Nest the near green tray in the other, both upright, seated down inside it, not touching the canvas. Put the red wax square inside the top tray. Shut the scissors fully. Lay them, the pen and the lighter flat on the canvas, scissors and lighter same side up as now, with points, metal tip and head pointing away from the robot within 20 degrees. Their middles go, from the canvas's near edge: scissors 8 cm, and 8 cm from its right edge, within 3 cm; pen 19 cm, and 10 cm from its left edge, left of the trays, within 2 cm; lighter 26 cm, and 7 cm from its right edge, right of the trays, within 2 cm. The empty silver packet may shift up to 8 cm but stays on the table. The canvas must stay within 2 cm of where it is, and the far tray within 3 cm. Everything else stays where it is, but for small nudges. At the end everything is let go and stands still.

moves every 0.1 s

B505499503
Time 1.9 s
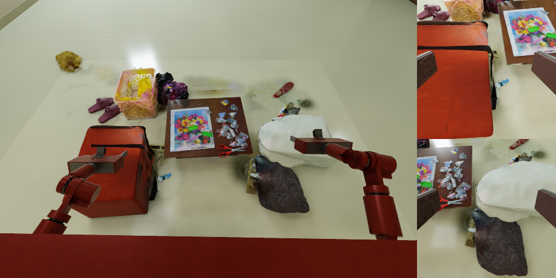C554 R598672371498568574600502501094e604632249 L396683360497566575600502502094e394634234 E500554

L499498501 B510499510
B514498516
B517498518
B518497520
B518497520
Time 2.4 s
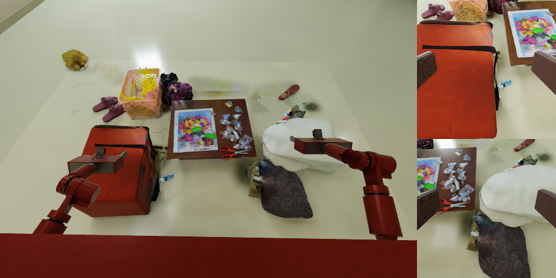C554 R600670375498568573600502500094e605630252 L397682365498566575600502501094e395633239 E500554

B518497520
B518497520
B518497520
B518497520
B518497520
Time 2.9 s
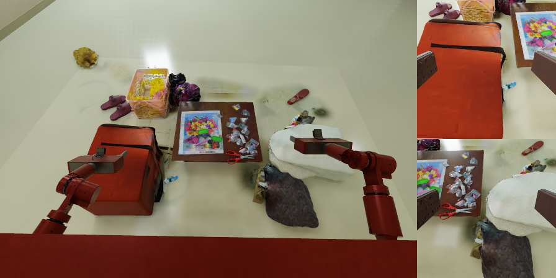C553 R603673376498568573600502501094e609632253 L400684364497566575600502502094e399635238 E500554

B518497520
B518497520
B518498520
B518498520
B518498520
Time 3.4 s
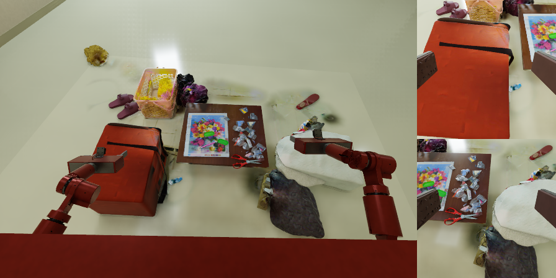C554 R599671377498568573600502501094e604631254 L396683366497566575600502502094e395634240 E500554

B518497520
B518497520
B518498521
B517498521
B517498521
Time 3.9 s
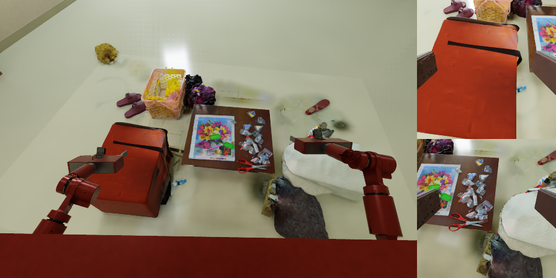C554 R598672375498568573600502500094e603631252 L395683364498566575600502501094e393634239 E500554

B518498520
B518498520
B518498520
B518498520
B518498520
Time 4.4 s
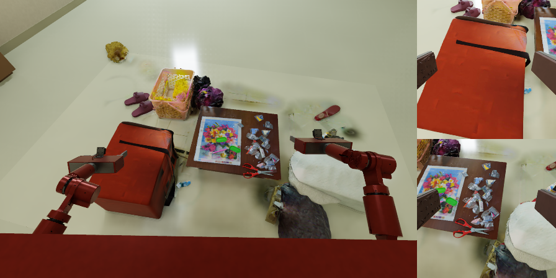C554 R597673379498568573600502501094e603633255 L395684368497566575600502501094e393635242 E500554

B518499520
B518499520
B518499521
B518498520
B518498520
